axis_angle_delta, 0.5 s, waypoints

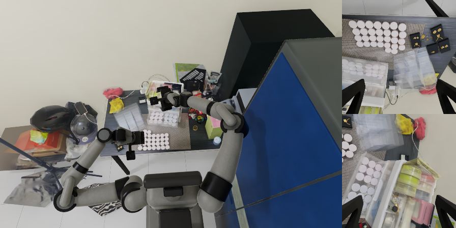R 524 40 389, 45 52 -73, 79 15 60, 89. L 310 198 317, 31 1 -95, -2 100 0, 89. Camera -137 4 1255, 54 -2 -84, -7 -100 -2

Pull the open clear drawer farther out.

right position: 0.0 4.0 -6.1; rotation: -0.48 -0.11 0.87 27.2
